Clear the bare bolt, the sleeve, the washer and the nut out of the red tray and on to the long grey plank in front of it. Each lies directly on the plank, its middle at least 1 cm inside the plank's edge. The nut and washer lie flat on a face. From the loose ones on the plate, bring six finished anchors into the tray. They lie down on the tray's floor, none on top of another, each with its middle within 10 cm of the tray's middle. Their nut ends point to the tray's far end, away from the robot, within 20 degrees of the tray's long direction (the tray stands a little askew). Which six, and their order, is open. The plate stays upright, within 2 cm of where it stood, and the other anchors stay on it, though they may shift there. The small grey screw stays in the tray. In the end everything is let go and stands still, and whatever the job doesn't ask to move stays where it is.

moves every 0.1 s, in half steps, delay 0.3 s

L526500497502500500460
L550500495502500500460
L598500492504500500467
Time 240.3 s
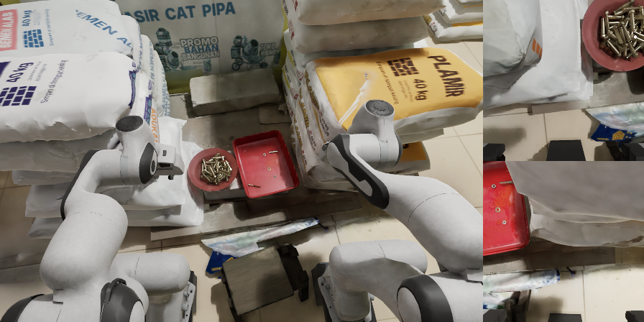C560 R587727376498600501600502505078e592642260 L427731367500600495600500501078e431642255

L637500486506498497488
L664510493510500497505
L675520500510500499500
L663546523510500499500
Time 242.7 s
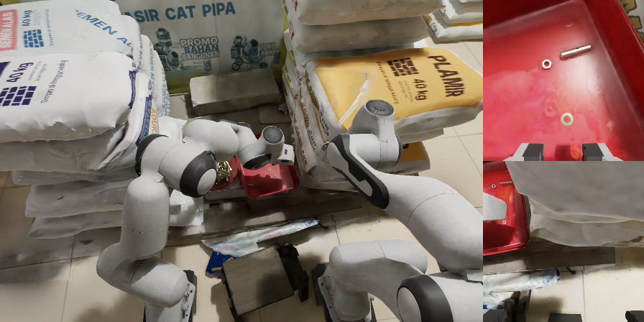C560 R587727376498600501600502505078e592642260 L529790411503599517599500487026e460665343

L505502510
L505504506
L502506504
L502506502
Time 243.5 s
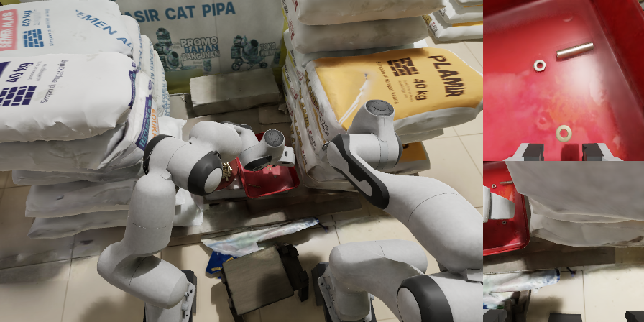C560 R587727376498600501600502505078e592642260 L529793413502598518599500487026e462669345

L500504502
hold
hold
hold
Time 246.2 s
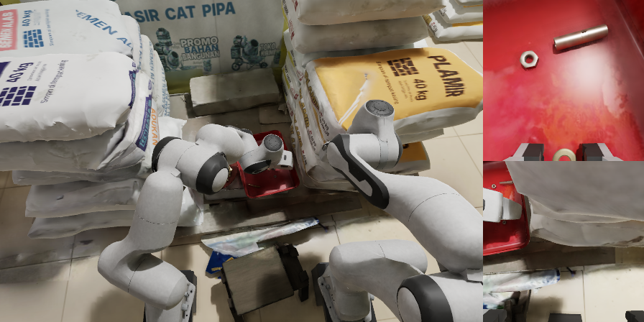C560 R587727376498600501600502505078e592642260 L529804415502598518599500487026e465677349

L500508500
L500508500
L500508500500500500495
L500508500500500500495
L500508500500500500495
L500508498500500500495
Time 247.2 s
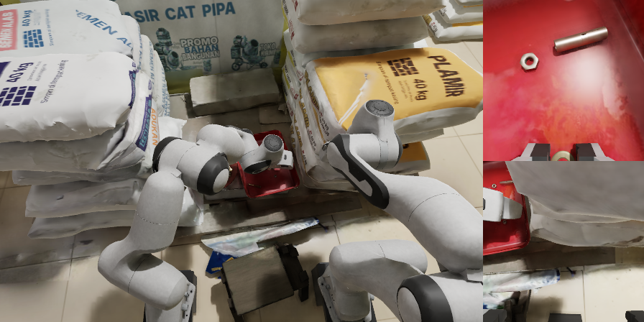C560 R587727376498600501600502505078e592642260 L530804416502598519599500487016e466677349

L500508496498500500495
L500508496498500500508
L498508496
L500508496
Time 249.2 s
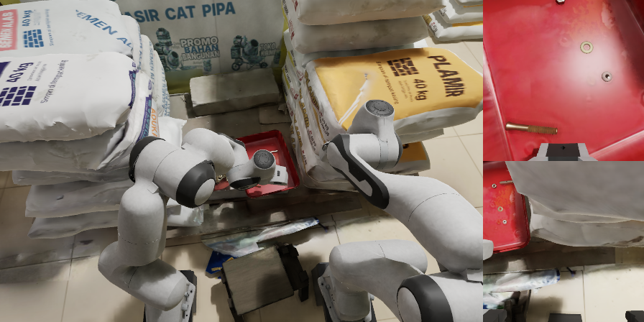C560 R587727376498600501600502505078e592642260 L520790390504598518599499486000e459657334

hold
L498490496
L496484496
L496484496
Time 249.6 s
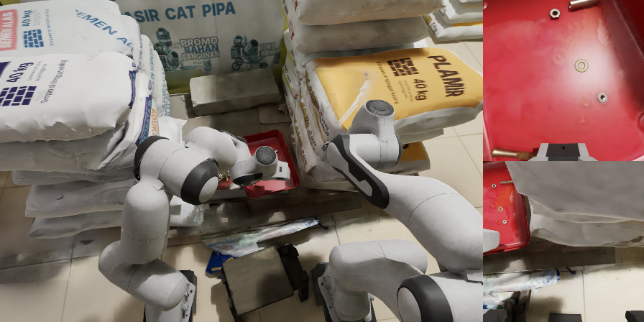C560 R587727376498600501600502505078e592642260 L523792395505598520599498487000e461660337

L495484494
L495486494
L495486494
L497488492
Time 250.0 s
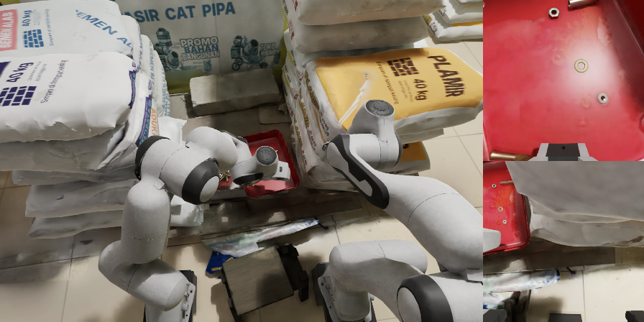C560 R587727376498600501600502505078e592642260 L523792396504598519599498486000e461660337

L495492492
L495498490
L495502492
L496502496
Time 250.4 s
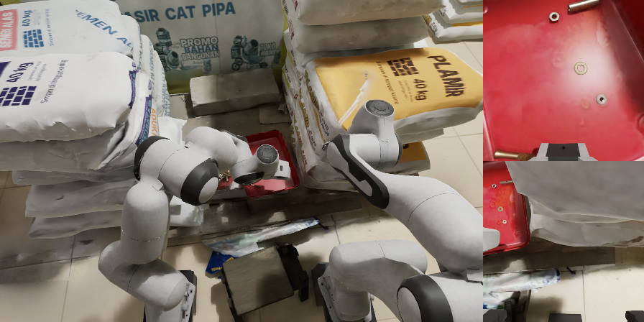C560 R587727376498600501600502505078e592642260 L523790396504598520599499486000e461659336

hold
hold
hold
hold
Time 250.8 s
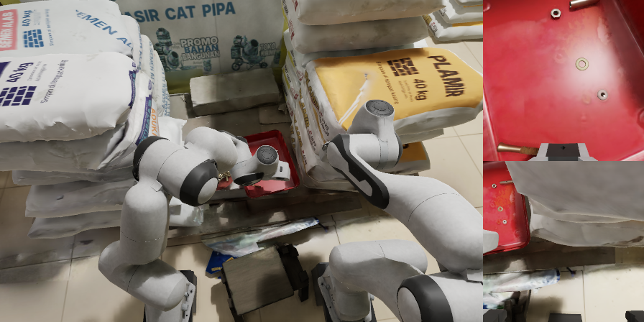C560 R587727376498600501600502505078e592642260 L523790395503598519599499487000e461659336

L508504519
L516506537
L531514567498500500500
L544522594
L553534603
L557546605496500502500
L551552587496500502528
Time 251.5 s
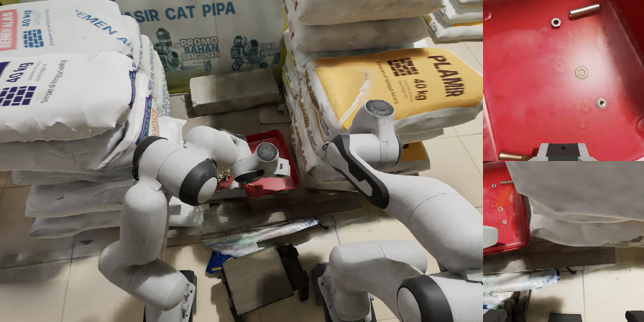C560 R587727376498600501600502505078e592642260 L523789398503598519599499486000e460659337

L544550572496500502528
L533544549496500500517
L523534532
L516528520
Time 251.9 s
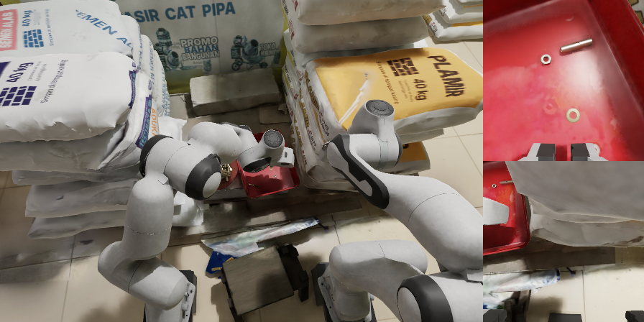C560 R587727376498600501600502505078e592642260 L529790412502598519599501486028e462666342

L512522515
L509522513
L509522513
L509520511
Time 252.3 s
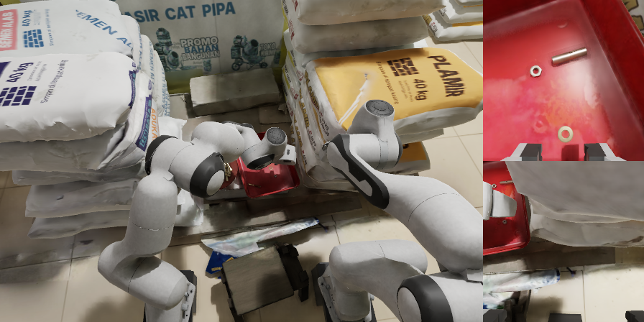C560 R587727376498600501600502505078e592642260 L531792414502598518599501486028e464670345

L507518509
L505512506
L502504504
hold
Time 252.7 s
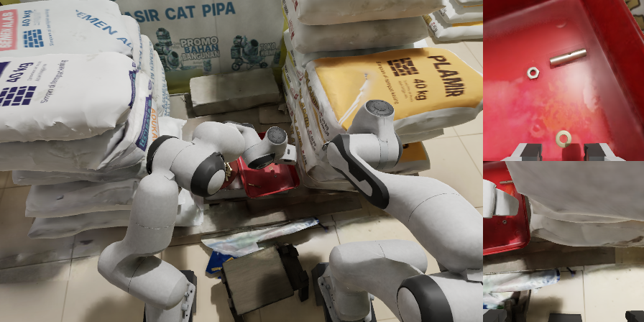C560 R587727376498600501600502505078e592642260 L532794415502598517599501486028e464671346

L498492498
L498492496
L496494496
L496494496
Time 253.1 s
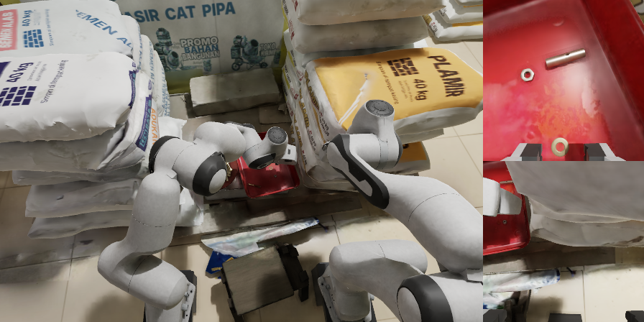C560 R587727376498600501600502505078e592642260 L532795416502599517599500486028e464673347

L496494496
L496494496
L496494496
L496494496
L496494496
L496494496
L496496496
L496498496
L496500496
hold
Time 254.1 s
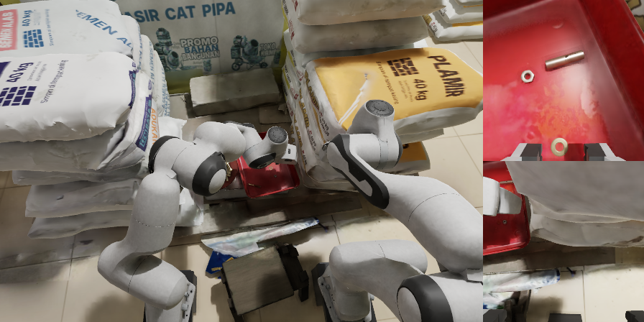C560 R587727376498600501600502505078e592642260 L532794416502599517599500486028e464673347

hold
hold
hold
hold
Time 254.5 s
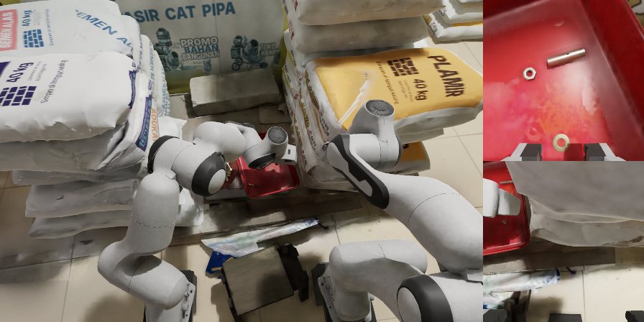C560 R587727376498600501600502505078e592642260 L532794415502599517599501486028e464672346

L500508500
L498514498502500500500
L498520496
L498524496504500498500
L500534502
L505544506
L509548509
L513552511
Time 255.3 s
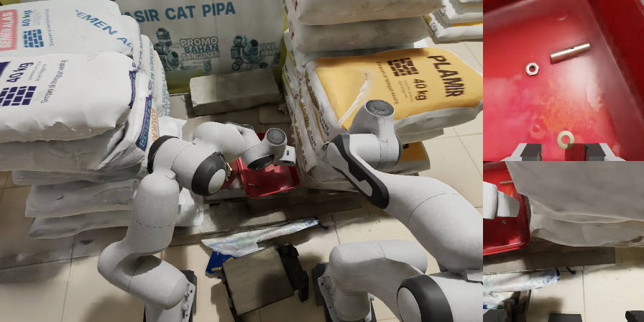C560 R587727376498600501600502505078e592642260 L531796415502599517599501486028e464672347

L515548511
L517542512
L520534516
L520530518506496499500
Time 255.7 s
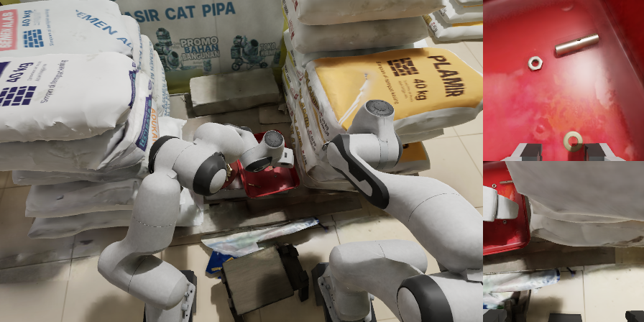C560 R587727376498600501600502505078e592642260 L529799414502599517599501485028e464673347

L522528518506496499500
L522528516
L522528516
L520530516
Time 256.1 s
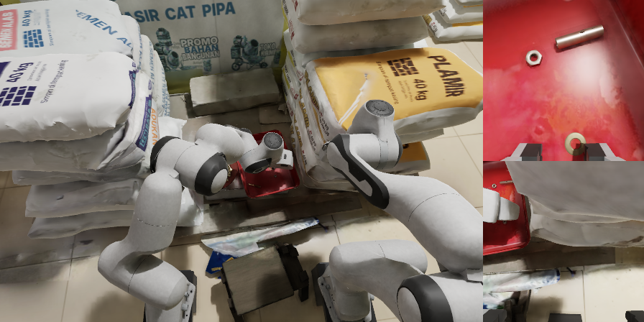C560 R587727376498600501600502505078e592642260 L529801414502599517599501486028e465675348

L518528516
L518528516
L518526516
L520524516
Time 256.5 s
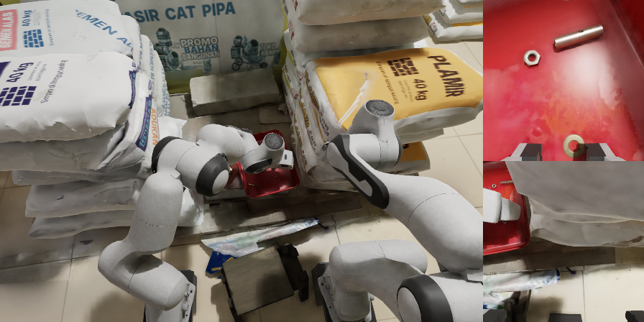C560 R587727376498600501600502505078e592642260 L529802414501599517599501486028e466675348

L520524516
L520524514
L517522512
L513518509
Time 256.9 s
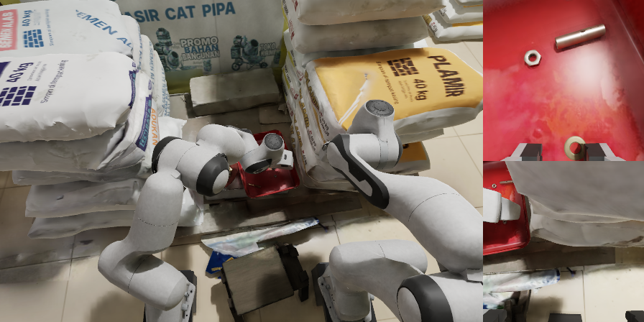C560 R587727376498600501600502505078e592642260 L529802415501598517599501486028e466676348

L507510507
L500510502
L498510498
L496510496
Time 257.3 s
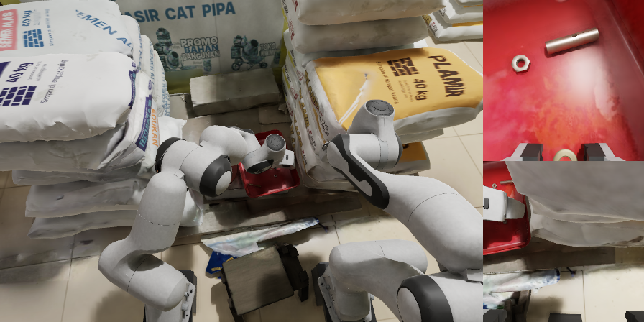C560 R587727376498600501600502505078e592642260 L532804416502598519599500487027e467678349

L496508496
L496510496
L496508496498500500495
L496508496498500500495
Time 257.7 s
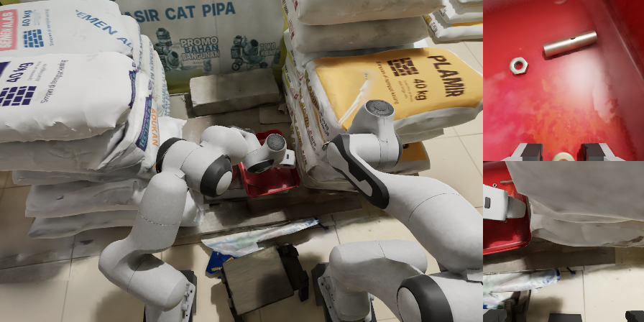C560 R587727376498600501600502505078e592642260 L532804417502598520599500487027e468678349

L494510497498500500495
L491510495498500500495
L491510495498500500495
L493510495498500500495
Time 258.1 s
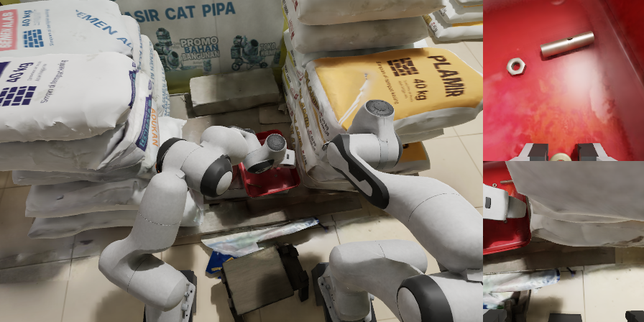C560 R587727376498600501600502505078e592642260 L532804417503598520599500487019e468679349

L493508495496500500495
L493508495496500500495
L493510495496500500495
L493508495496500500508
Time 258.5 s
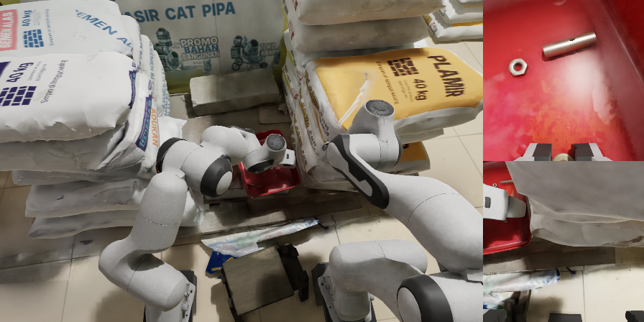C560 R587727376498600501600502505078e592642260 L532804417503598520599500487014e468679349

L493508495
L493508495
L493508495
L493508495
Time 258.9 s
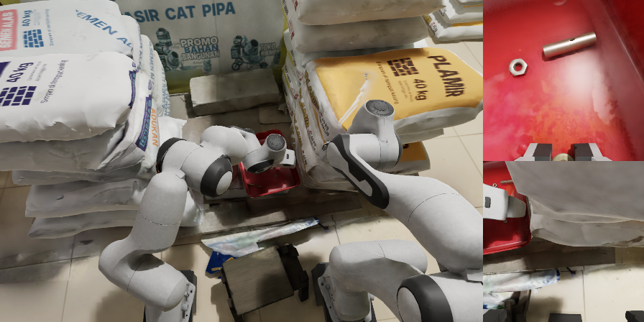C560 R587727376498600501600502505078e592642260 L532804417503598520599500487014e468678349

L493508495
L493508495
L493508495
L493488495
L493466495
L488424483
L483380474
L458372424
L429380373
L402412325494502503500
L387440297494500503500
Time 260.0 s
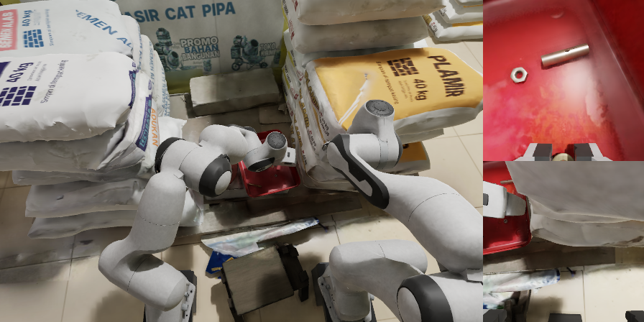C560 R587727376498600501600502505078e592642260 L534797417504598521599499487014e466674346

L380458289
L378464291
L383484305
L388502314
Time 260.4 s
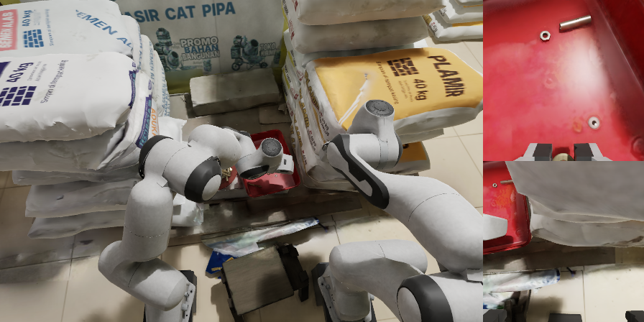C560 R587727376498600501600502505078e592642260 L526791399504598519599499486014e462661338

L413554360
L438600402
L464636445
L483668476
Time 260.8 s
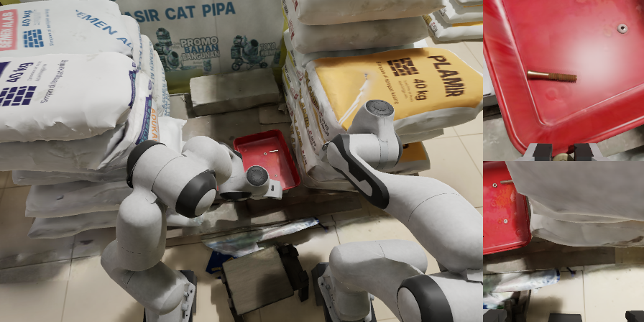C560 R587727376498600501600502505078e592642260 L510794371503598520599500485014e465655326

L497660494
L502644502501506506500
L504606504
L501566506
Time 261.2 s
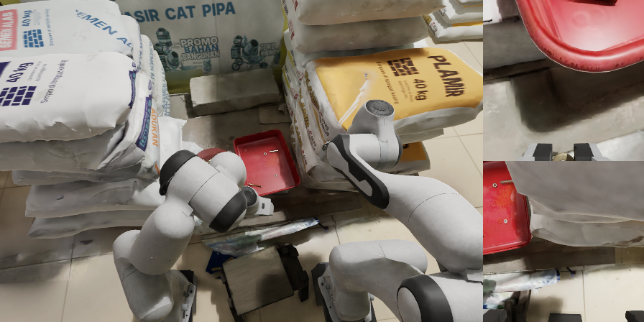C560 R587727376498600501600502505078e592642260 L505812363504598519599499487014e483666322

L499530508
L499506508502494496500e497504510
L501498506502494496500e491492511
L500498498500494496500
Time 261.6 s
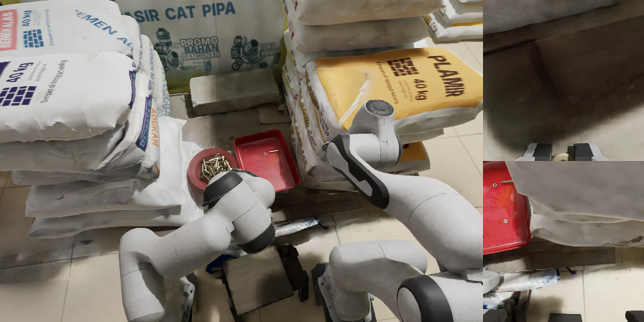C560 R587727376498600501600502505078e592642260 L505828363501598518598502482014e499684318

L493498489496494498500
L491498487496494498500
L489498489496496498500e491490509
L489496491
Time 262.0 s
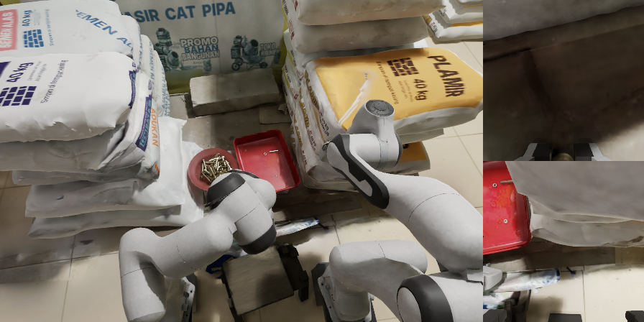C560 R587727376498600501600502505078e592642260 L507828365502598520599501483014e499686318

L489496491
L489496491
L489496491
L489496491
L491496491
L491496491
L493496491
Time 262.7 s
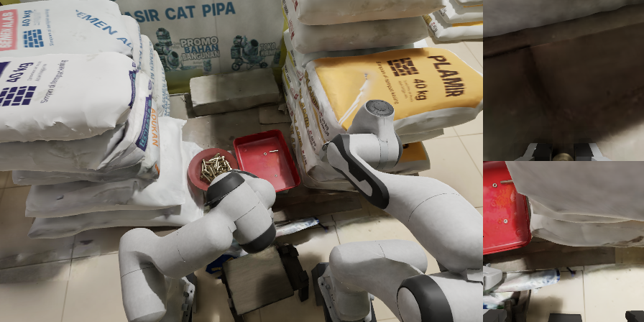C560 R587727376498600501600502505078e592642260 L507828365503598519599500484014e499686319

L493496491
L493496491
L493496491
L493496491500498502514
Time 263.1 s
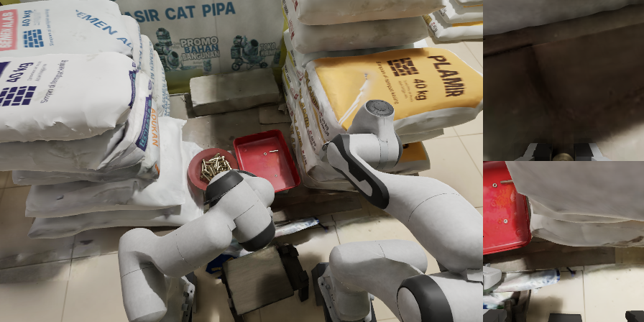C560 R587727376498600501600502505078e592642260 L506828365503598519599500485014e499686320

L493496491500498502513
L500500500500500500509
hold
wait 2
L500476500
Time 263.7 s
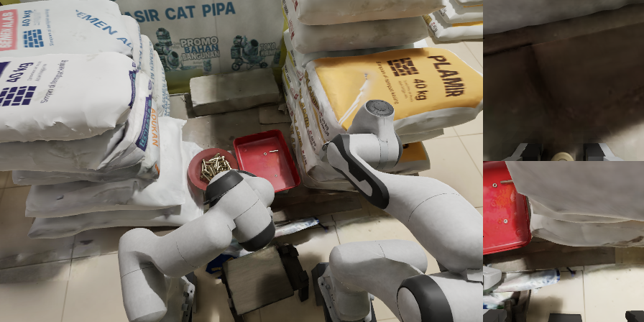C560 R587727376498600501600502505078e592642260 L506828365504598518599499485027e497685321

L500450500
L500404500
L502360500
L506318501
L504288504
L503280530502504496500
L495288551500510500500
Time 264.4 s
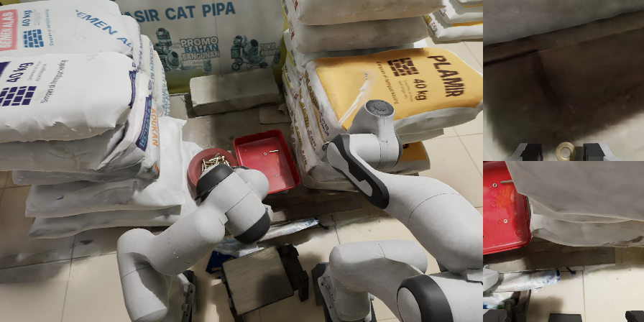C560 R587727376498600501600502505078e592642260 L507820364502599517599501484027e486674324

L497350587494518505500
L510410614491524507500
L530464634486526505500
L550496652484528506500
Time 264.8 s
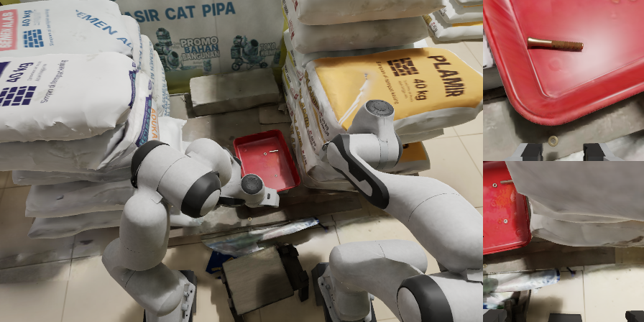C560 R587727376498600501600502505078e592642260 L510790373505598517598498481027e459653328

L565514662482528504500
L574522669480528504500
L576530673480526504500
L575530677482526504500
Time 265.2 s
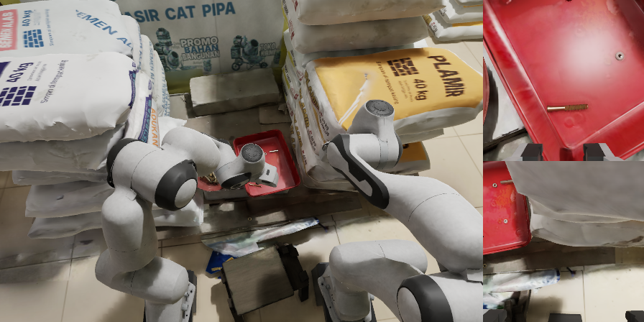C560 R587727376498600501600502505078e592642260 L511782393502599511594501467027e450653333

L569544660484520504500
L563558644488516501500
L551562605492508499500
L544560576494504499500
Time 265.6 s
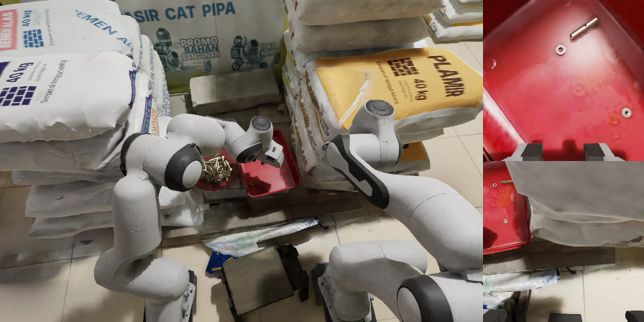C560 R587727376498600501600502505078e592642260 L518785417500600503589502454027e451666347

L533540543
L525518526
L520500516
L515490511
